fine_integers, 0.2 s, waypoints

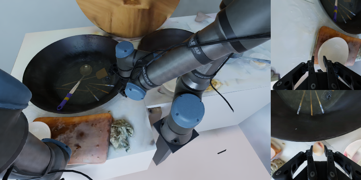R 308 -211 23, 0 0 -100, 35 -94 0, 44. L 292 352 88, -8 -32 -94, -24 -91 33, 37. Camera -122 -1 716, 50 -30 -81, -52 -86 0
30776,-21134,2313,30922,5525,-39,4358,29166,35226,8841,27839,-3641,-604,3663

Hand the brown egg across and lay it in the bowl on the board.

30813,-21101,2236,30951,5530,40,4373,29166,35226,8841,27839,-3641,-604,3609
